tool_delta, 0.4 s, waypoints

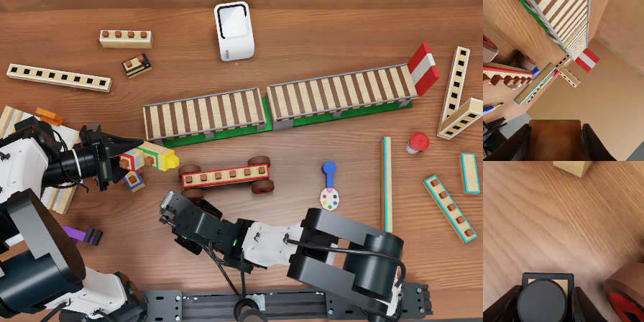R -130 892 160, -62 70 35, 50 0 87, 30. L -194 743 265, 86 35 36, 2 -74 67, 31. Camera 910, 1 95 31, 100 -1 0

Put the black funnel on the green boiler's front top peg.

R499500500500500500470 L484486522540518521469
